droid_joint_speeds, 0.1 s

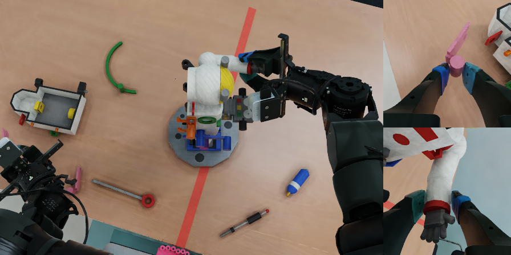R joints 55 27 -58 48 -39 16 53, 416 -34 232, 29 87 -39, 43 25 87, 26. L joints 22 -16 -3 78 -59 43 -20, 171 383 57, 40 77 -50, 88 -47 -1, 13. Camera 60 -38 912, 30 9 -95, 28 -96 0

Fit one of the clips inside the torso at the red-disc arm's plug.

[0.00, 0.00, 0.00, 0.00, 0.00, 0.00, 0.00, 1.00, 0.62, -0.45, 0.10, 1.15, 1.09, -0.48, 0.97, 1.00]
